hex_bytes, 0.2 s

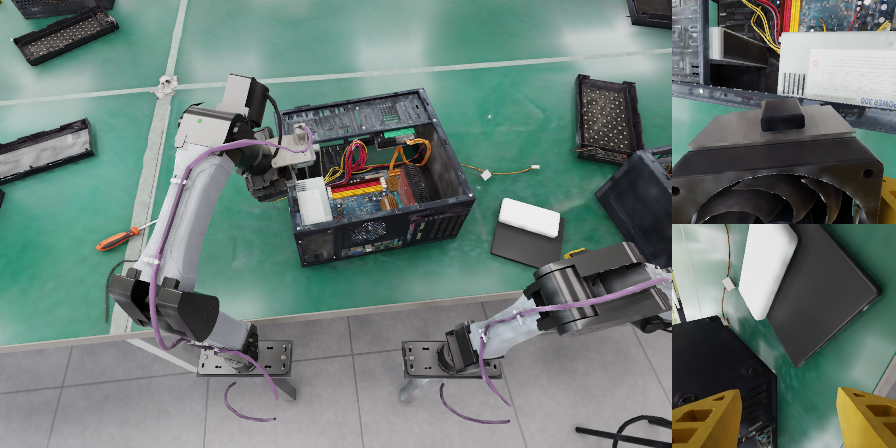R 490 767 330, -22 59 78, 15 81 -57, 48. L -138 587 469, 17 89 42, 27 36 -89, 73. Camera 876, -2 86 51, 100 3 0

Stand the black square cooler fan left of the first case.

8008008008008008007AE7198207B88057D880CA63
